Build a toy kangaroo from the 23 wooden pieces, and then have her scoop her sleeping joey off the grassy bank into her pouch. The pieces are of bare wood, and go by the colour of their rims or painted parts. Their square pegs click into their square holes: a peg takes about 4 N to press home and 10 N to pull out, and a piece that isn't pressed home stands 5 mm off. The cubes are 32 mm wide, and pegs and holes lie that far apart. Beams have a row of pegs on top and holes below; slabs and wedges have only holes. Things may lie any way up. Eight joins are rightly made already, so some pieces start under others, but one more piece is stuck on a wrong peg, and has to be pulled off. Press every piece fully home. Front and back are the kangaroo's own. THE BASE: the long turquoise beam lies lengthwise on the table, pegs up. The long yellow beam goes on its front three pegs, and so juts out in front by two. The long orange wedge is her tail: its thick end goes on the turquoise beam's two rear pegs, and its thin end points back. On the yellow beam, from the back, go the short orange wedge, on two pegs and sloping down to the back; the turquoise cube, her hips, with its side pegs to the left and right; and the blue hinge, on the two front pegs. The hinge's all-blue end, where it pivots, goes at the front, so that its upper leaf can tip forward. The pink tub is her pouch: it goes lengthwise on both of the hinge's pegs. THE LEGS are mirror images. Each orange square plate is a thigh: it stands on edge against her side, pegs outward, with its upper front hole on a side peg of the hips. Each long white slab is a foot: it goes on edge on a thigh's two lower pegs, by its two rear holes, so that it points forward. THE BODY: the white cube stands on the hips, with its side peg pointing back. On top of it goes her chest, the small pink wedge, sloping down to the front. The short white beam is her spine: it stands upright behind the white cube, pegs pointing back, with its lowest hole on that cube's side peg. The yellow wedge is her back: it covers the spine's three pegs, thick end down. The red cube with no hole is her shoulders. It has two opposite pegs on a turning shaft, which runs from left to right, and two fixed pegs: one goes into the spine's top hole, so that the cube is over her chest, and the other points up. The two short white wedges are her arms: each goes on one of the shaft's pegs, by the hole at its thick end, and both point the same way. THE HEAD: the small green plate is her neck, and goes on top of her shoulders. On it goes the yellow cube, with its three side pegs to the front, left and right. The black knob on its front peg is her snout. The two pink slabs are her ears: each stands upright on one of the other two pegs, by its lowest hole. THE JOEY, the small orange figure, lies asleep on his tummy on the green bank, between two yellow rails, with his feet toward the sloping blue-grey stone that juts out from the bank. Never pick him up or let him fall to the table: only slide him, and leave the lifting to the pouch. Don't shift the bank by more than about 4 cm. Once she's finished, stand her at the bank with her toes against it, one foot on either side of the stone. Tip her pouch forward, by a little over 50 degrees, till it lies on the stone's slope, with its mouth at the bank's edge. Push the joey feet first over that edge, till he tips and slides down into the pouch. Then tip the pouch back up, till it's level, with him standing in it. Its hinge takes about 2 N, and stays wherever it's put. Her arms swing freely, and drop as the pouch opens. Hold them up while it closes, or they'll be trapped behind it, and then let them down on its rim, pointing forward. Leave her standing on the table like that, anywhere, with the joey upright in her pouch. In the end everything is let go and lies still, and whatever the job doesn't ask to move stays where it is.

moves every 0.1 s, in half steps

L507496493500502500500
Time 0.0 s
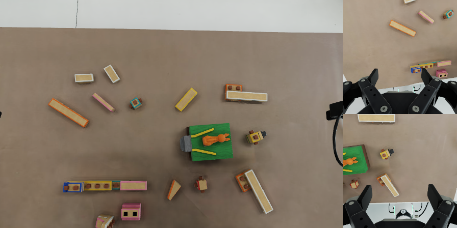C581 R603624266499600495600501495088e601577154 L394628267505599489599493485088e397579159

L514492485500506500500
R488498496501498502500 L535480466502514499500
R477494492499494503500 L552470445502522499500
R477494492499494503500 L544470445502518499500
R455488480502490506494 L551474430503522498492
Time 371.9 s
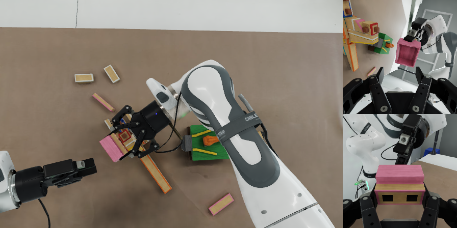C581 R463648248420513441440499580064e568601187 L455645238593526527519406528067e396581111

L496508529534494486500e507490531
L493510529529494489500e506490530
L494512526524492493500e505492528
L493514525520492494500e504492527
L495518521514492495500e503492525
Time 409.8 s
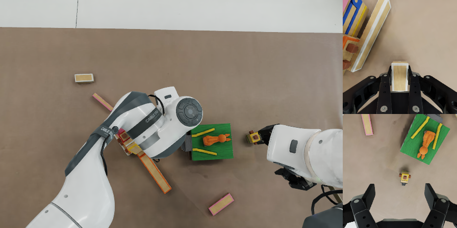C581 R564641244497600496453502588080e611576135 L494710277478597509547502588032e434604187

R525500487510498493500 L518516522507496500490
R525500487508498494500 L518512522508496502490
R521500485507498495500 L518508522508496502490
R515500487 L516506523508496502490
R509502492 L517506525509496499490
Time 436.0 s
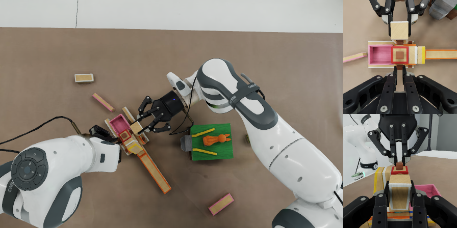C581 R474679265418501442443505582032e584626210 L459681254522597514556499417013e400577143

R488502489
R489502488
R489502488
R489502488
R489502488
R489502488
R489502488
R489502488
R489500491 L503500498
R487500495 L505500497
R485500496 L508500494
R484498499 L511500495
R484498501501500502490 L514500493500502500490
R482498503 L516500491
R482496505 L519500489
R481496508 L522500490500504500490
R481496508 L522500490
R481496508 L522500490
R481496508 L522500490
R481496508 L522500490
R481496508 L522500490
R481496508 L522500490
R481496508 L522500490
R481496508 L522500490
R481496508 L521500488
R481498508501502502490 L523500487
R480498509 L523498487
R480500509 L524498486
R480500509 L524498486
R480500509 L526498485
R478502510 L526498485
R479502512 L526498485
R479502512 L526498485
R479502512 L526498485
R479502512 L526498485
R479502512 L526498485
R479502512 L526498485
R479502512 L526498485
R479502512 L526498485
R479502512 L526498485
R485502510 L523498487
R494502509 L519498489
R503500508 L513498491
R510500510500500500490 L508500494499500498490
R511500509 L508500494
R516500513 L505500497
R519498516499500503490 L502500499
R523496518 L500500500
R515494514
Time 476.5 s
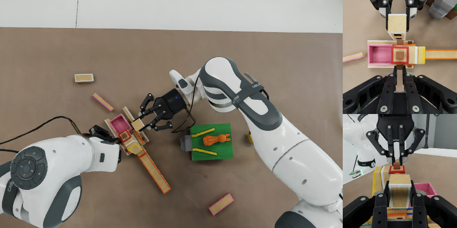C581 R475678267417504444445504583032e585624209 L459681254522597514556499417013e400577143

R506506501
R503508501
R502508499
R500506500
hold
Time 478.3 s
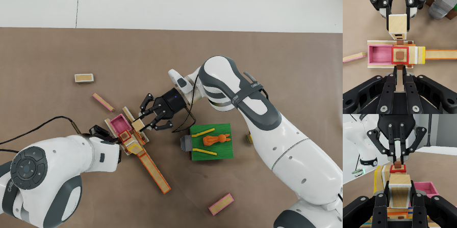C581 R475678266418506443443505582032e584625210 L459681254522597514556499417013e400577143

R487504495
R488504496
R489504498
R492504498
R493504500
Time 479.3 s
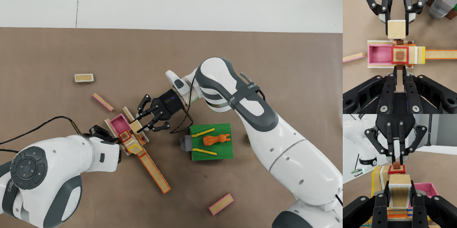C581 R473679266418507442443505582032e583625209 L459681254522597514556499417013e400577143

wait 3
R501496497
R499496496
R498496497
R498496497
R498496497
R498496497
R498496497
R498496497
R498496497
R497496495
R494496495
R493496493
R489496491
R488496489
R488496489
R488496489
R488496489
R488496489
R488496489
R488496489
R488496489
R488496489
R489494488 L500500500
R489490488 L499500503
R491488487
R491484487500498500490 L501500504
R493482486 L500502507
R493480486 L500502507
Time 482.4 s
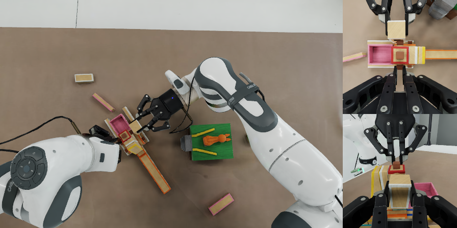C581 R473679266419507442443505582032e583624209 L459681253522597514556499417013e400577143

R494478485 L500502510
R496476483499496503490 L501502512500498500490
R496478483 L501502512
R496480483 L501502512
R496482483 L501502512
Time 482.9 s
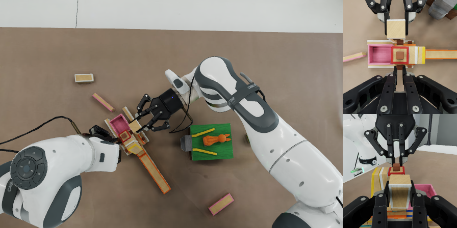C581 R473678266419508442443505582032e583624209 L459681253522597513556499417013e400577143

R496484483 L501502512
R496484483 L501502512
R496484483 L501502512
R496484483 L501502512
R496484483 L501502512
R497488482 L501502512
R497494482 L501500512
R499498481 L499498513
R498502480 L500498514502498499490
R498508480497496502490 L500496514
R500512478 L500494514
R500516478 L500494514
R501520477497498499490 L500492514
R501520477 L500492514
R501520477 L500492514
R500520478 L500492514
R500520478 L500492514
R500520478 L500492514
R500520478 L500492514
R500520478 L500492514
R500520478 L500492514
R500518478 L500492514
R500518478 L499492516
R500518478 L499492516
R500518478 L499492516
R500518478 L499492516
R500518478 L499492516
R500516478 L499492516
R500516478 L499492516
R500516478 L499492516
R498516480 L500492517
R498514480 L500492517
R498512480 L500492517
R498512480 L500492517
R498512480 L500492517
R498512480 L500492517
R498512480 L500492517
R498508480 L499494516
R498506480 L499494516
R498502480 L499496516
R496498481 L499496516
R496494481498496501490 L499496516
R496492481 L499498516
R496488481 L499498516
R496484481 L500500514
R496484481 L500500514
R496484481 L500500514
R496486481 L500500514
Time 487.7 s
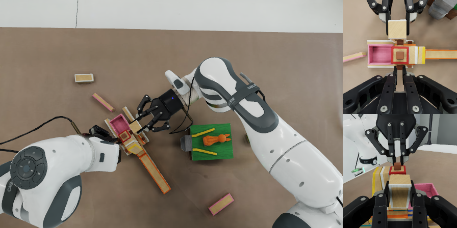C581 R473678265419508442443505582032e583623209 L459681253522597513557498418013e400577143

R496488481 L500500514
R497490482 L500500514
R497492482 L500500514
R497492482 L500500514
R497492482 L500500514
R501494487 L500500510
R504496495498498501490 L500500507
R510498500 L501500504
R515500507498500501490 L501500502500500500490
R517502510 L500500500
R521502512 L500500500
R526504516 L500500500
R530504518499502503490
R525504515
R521504512
R518504509
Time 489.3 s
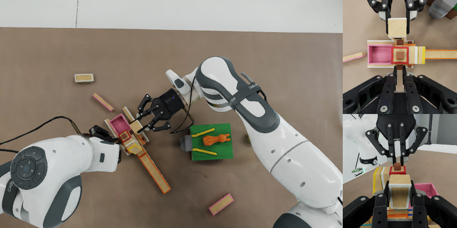C581 R474678266419508442443506582032e583623209 L459681253522597513556499417013e400577143

R518504509
R518504509
R518504509
R518504509
R517504507
R513504505
R509504503
R503504501
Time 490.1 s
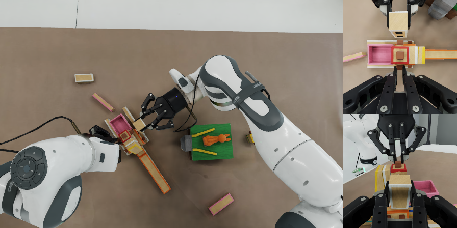C581 R476678267418508443443506582032e585623209 L459681253522597513556499417013e400577143

hold
R494502499
R496502501
R496500501
R496500501
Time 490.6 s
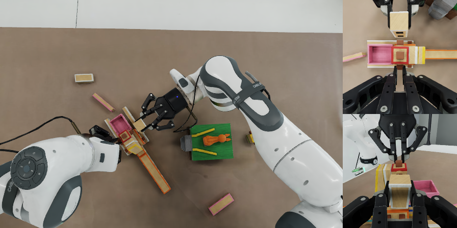C581 R476678267418507443443505582032e585623209 L459681253522597513556499417013e400577143

R492500498498500501490
R491500497497500502490
R488500496
R488500496
R488500496
R486500497
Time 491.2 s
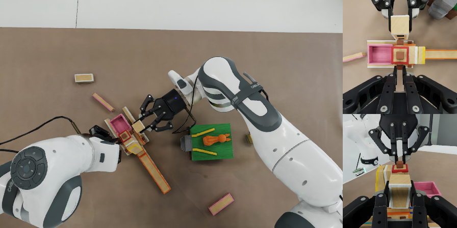C581 R475679265419507442442505582032e584623209 L459681253522597513556499417013e400577143

R488500501
R490500502
R491500504
R493500505
R493500505
R493500505
R493498505
R493500505
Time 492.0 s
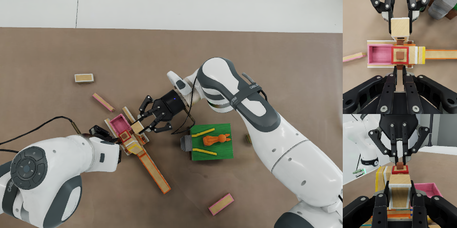C581 R475678265419506442442506581032e584623209 L459681253522597513556499417013e400577143

R493500505
R496502505
R498502504
hold
R498500501
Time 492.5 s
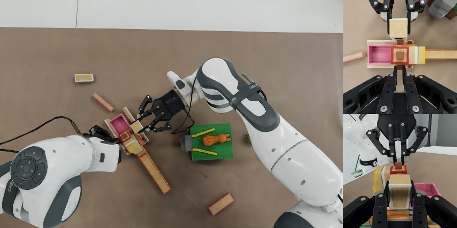C581 R474679265418506443443506582032e584624209 L459681253522597513556499417013e400577143

R497498499
hold
R497498499
R497500499
hold
R497500499
hold
R497498499
R496498498
R495498496
R492498496
R490498492
R489498491
R489498491
R489498491
R489498491
R489498491
R489498491
R489500491
R489500491
R489498491
R490502490 L503498501
R490506490 L504496502
R490508490 L505496504
R490512490 L505494504
R492514488 L506494505502500499490
R492518488 L509492506
R492520488 L509492506
R494524487500498500490 L510490508
R494524487 L510490508
R494524487 L510490508
R494522487 L510490508
R494522487 L510490508
R494522487 L510490508
R494522487 L510490508
R494522487 L510490508
R494522487 L510490508
R495520486 L508490509
R496520483 L507490510
R497520482499496498490 L506490513
R497520482 L506492513
R498520480 L505492514504498499490
R500518478 L503492515
R500518476 L501492516
R502518474497494499490 L500492517
R502518474 L500492517
R502518474 L500492517
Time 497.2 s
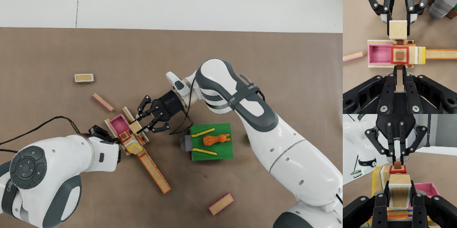C581 R473679265418505443444506582032e584624209 L459681253522597513557498418013e400577143

R502518474 L500492517
R502516474 L500492517
R502516474 L500492517
R502516474 L500492517
R502516474 L500492517
R502516474 L500492517
R500516476 L500492517
R500516476 L500492517
R500514476 L503492518
R500510478 L503492518
R500510478 L503492518
R500508478 L503492518
R499508481 L503492518
R499508481 L503492518
R499508481 L503492518
R499508481 L503492518
R499508481 L503492518
R499508481 L503492518
R499508481 L503492518
R499508481 L503492518
R499508481 L503492518
R499508481 L503492518
R499504481 L501494516
R497500482 L503494515
R496496483 L505496514
R496490483 L505498514
R494486485 L505498511503500501490
R495482486501496502490 L505500511
R494478487 L507500510
R492474488 L507502507
R492474488 L507502507
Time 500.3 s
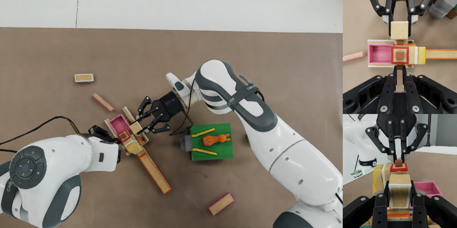C581 R473680265418505443444507582032e584624209 L459681253522597513557498418013e400577143

R494476487 L507502507
R494478487 L507502507
R494478487 L507502507
R494478487 L507502507
R494478487 L507502507
R494478487 L507502507
R494478487 L507502507
R499482491 L507500503
R502488496 L504498499500502500490
R508494502500498500490 L504498499
R513498508 L504498499
R514498510 L504498499
R520498511 L504498499
R525496512 L504498499
R532496514503498501490 L504498499
R535494515
R528494509
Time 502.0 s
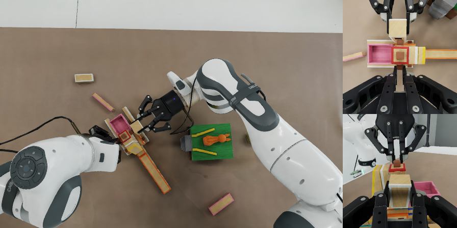C581 R474680266417505444444506583032e584624209 L459681253522597513557498418013e400577143

R521496502
R519496499
R519496499
R519496499
R519496499
R519498499
R517498500
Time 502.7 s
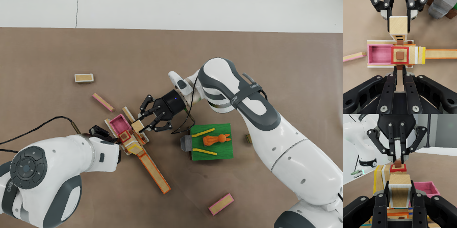C581 R475679266418504443444505582032e584624209 L459681253522597513556498417013e400577143

R513500501
R509502499
R503504498
R502504496
R501504497
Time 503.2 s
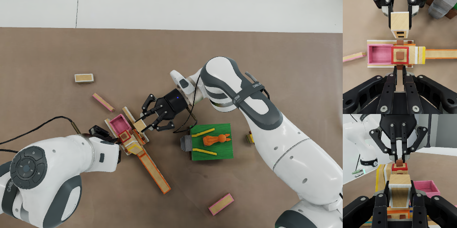C581 R477679266418505443443505582032e585624210 L459681253522597513556498417013e400577143

hold
hold
hold
hold
R493500497 L501500502495498496490
R489498495502500499490 L501500502490498492490
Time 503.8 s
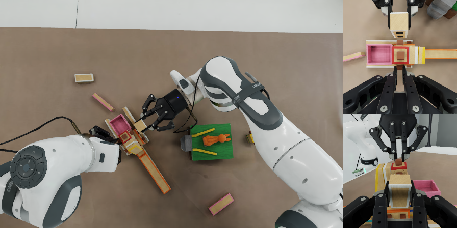C581 R477679266418505443443505582032e585624210 L459681252523597511556496417013e400577143

R485498493 L499500503493500493490
R484498491504502499490 L497500509
R485500493 L499500513
R487502495 L499500513
R489504498 L499500513
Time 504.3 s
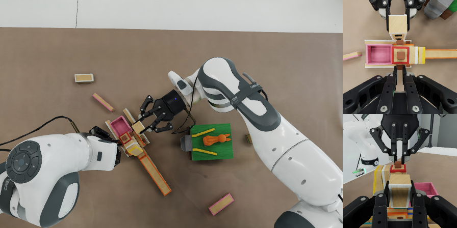C581 R475679265419505442442504581032e584624209 L459681252525596509556493417013e400577143

R492504498 L499500513
R493504500 L498500511
R493504500 L498500511
R493504500 L497500509
R493504497 L497500507
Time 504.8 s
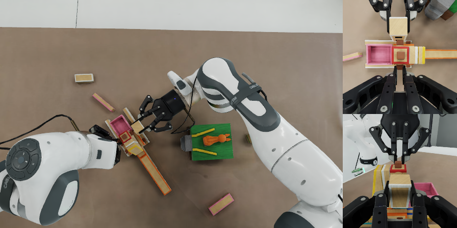C581 R474679265418506443443504582032e584623209 L459681253525596509556493417013e400577144

R497502495 L499500506
R499500496
hold
hold
hold
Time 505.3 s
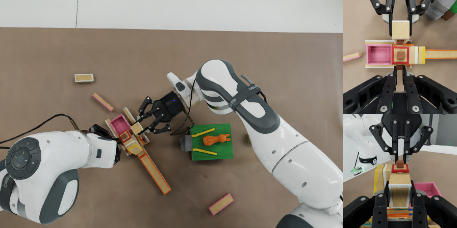C581 R474679264418507443443504582032e584622208 L459681253525596509556493417013e400577144

R501498504
R501498504
R501498504
R497500502 L501500502
R492502498499502498490 L503500501
R491502497 L503498501
R488500494 L506498501
R487498492505500504490 L506498501
R486496490510500508490 L508498502
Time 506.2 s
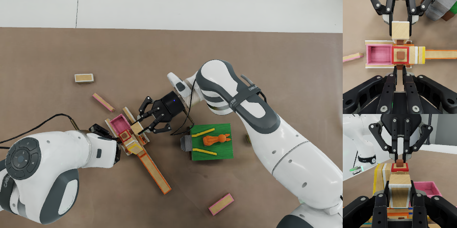C581 R474680264418508444444502583032e584622208 L459681253526596509556493417013e400577144

R486496490510500508490 L508498502
R486496490506500505490 L508498502
R485496489491500497490 L507498503
R485496489476500487490 L508498502
R485496489476500487490 L507498503
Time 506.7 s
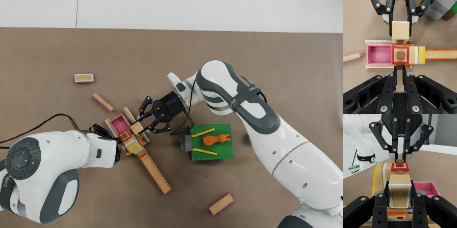C581 R474680265418509444444503583032e584621208 L459681253526596509556493417013e400577144

R485496489482500491490 L508498502
R485496489494498499490 L508498502
R485496489501498504490 L507498503
R486496490 L507498503
R486496490 L507498503
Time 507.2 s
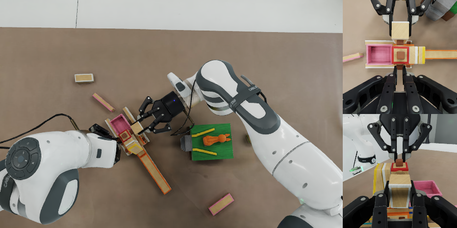C581 R474680264417509444444505583032e584621208 L459681253526596509556493417013e400577144

R485496489 L507498503
R485496489 L507498503
R485496489 L507498503
R486496490 L507498503
R486496490 L507498503
R486496490 L507498503
R486496490 L507498503
R486496490 L507498503
R486494490503498505490 L507498503
R486494490507498507490 L507498503
R486494490505498507490 L507498503
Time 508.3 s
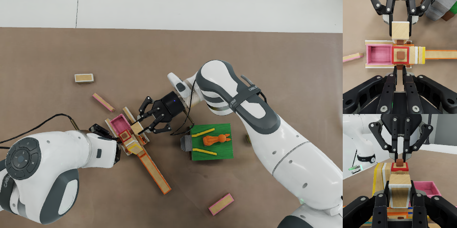C581 R474680264418509444444501583032e584621208 L459681253526596509556493417013e400577144

R486492490 L507498503
R487492492492500498490 L507498503
R487492492484500491490 L507498503
R487492492484500491490 L507498503
R487490492485498493490 L507498503
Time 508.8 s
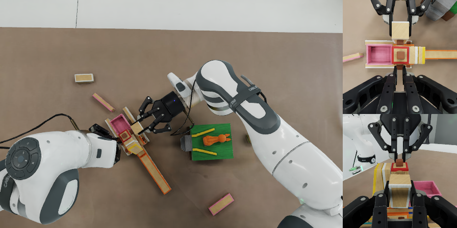C581 R474680264417509444444504583032e584621208 L459681253526596509556493417013e400577144

R488490494498498501490 L507498503
R488490494507498507490 L507498503
R488488494508498509490 L507498503
R488488494505498507490 L507498503
R488488494496498501490 L507498503
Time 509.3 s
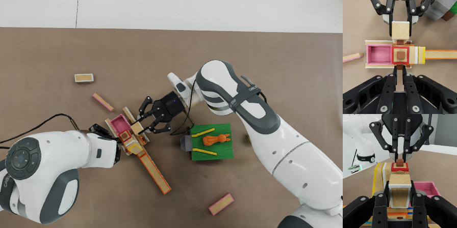C581 R474680264417509444444501583032e584621208 L459681253526596509556493417013e400577144

R488488494488500494490 L507498503
R488488494489500495490 L507498503
R488488494493500497490 L507498503
R488488494 L507498503
R488488494 L507498503
R488490494 L507498503
R488490494 L507498503
R488490494 L507498503
R490490492 L507498503
R490490492 L507498503
R490490492 L507498503
R490490492502498503490 L507498503
R490490492508498509490 L507498503
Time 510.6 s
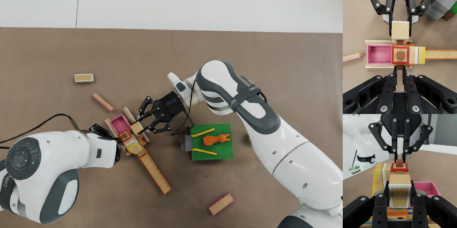C581 R474680265417509444444501583032e584621208 L459681253526596509556493417013e400577144

R490490492507498507490 L507498503
R490490492505498507490 L507498503
R490490492489500495490 L507498503
R488490494475500485490 L507498503
R488488494476500487490 L507498503
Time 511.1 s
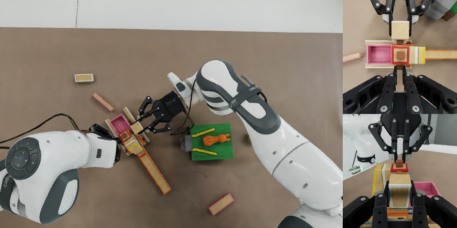C581 R474679264417508444444505583032e584621208 L459681254526596509556493417013e400577145

R488488494482498491490 L508498502
R491490494503498505490 L507498500
R496490498519498514490 L504498499
R496490498519498514490 L504498499
R496490498512500511490 L504498499
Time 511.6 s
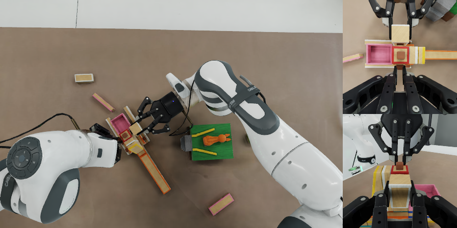C581 R473679264418508444444501583032e584621208 L460681254526596509556493417013e400577145

R496490498497500499490
R497490499485500493490
R496490498488500494490
R496490498494500499490
R496490498
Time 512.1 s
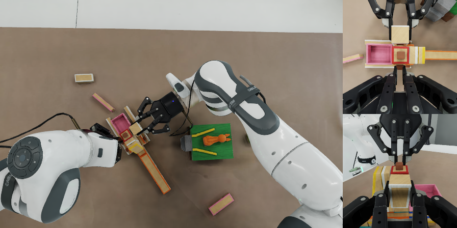C581 R473679264418508444444504583032e584621208 L460681254526596509556493417013e401577145

R497490499
R497490499
R497490499
R497490499
R497490499
R497490499
R497492499
R498492501 L498500497
R498492501 L498500497
R493494497 L503500501
R490496492 L509498503
R484498487498498501490 L515496507502500499490
R479500483 L518496509
R477500482 L517496507
R477502482 L515496507
R483502485 L509498503
R485502489 L503500501
R489502491 L500500500500500500490
R494502495
R499502498500500500490
R500502500
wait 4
R502502503 L495502496
R506502505 L488502494
R506502505 L488502494
R510502508 L488502494
R512502511 L488502494
R512502511 L488502494
R512502511 L488502494
R512502511 L488502494
R512502511 L488502494
R512502511 L488502494
R512502511 L488502494
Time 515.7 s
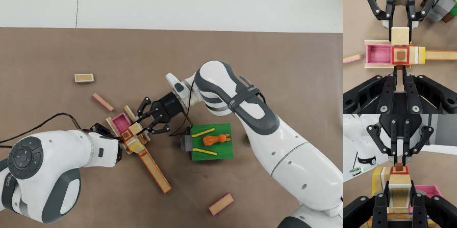C581 R473679264418508444444504583032e584621208 L461680254526596510556493418013e401577145

R511502509 L488502494
R511502509 L488502494
R510502508 L487502492
R510502508 L487504492
R507510503 L495504493498500501516
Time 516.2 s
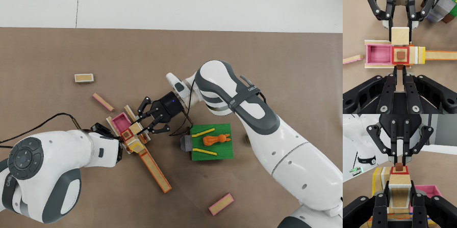C581 R473679264418508444444504583032e584621208 L461680254526596510556494418013e401577145

R505516497 L502502496500500500516
R503514498 L499496496500500500516
R502508496 L497488495500500500507
R497506495 L489466495
R497504495 L483448497
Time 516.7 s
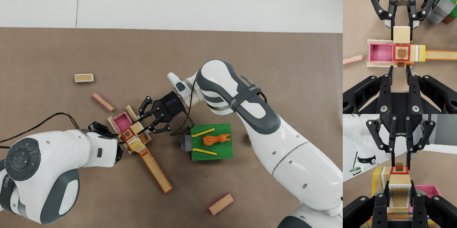C581 R474679264417508444444504583032e584621208 L460679255526596511557494418029e400577144

R497502495 L471430508499504498500
R495502496 L462420519498506497500
R495502496 L464430522498508497500
R495500496 L462438536498510494509
R495500496 L461448546497512492509
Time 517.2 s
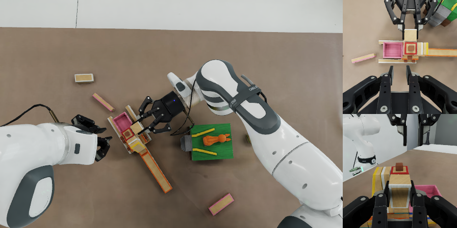C581 R474679264417508444444504583032e584621208 L453666259529595513555495416034e398577141

R495498496 L460450555498512490508
R495498496 L456460567498514490505
R495498496 L453474576499514488505
R495498496 L456486584499516488505
R495498496 L456500591498516487505
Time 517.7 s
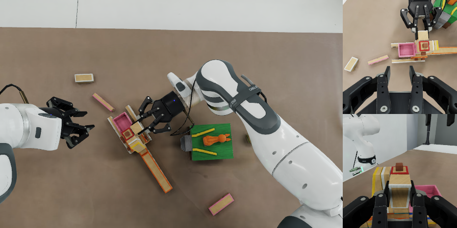C581 R474679264418508444444504583032e584621208 L442658270537592515549494413043e396577144

R495498496 L456508594498518487505
R495498496 L455512597498518487505
R495498496 L470512577497514492500
R496498498 L470512577499514491505
L470510579500514490505
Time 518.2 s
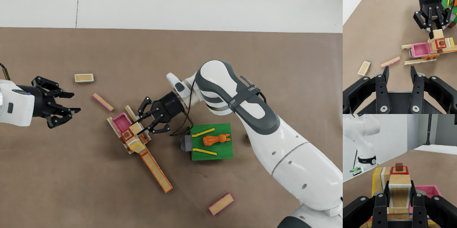C581 R473679264418508444444504583032e584621208 L432658282545588514542493409050e398578155

L460508586501516487505
L467510572499514491500
L466518577500514490500
L467524582501516487500
L465526583501516487500
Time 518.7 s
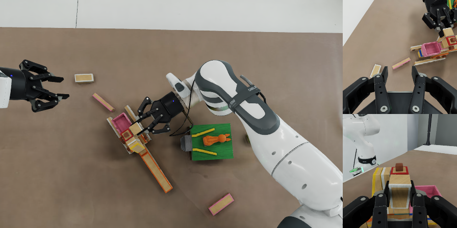C581 R473679264418508444444504583032e584621208 L424658293552584514535494407053e398581165

L462548582502516489506
L464566578502516489506
L476570568502516489506
L484584557502514489500
L488592550502514489500
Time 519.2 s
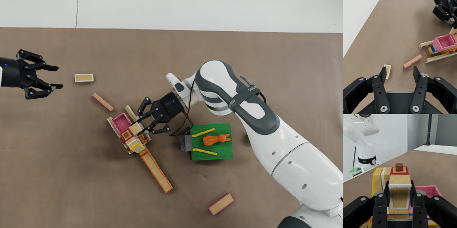C581 R473679264418508444444504583032e584621208 L416668304558580514529496404059e398587178

L492600545502512489500
L495578535500510493500
L496580537501510494500
L497582538503510493500
L495594542505510489500
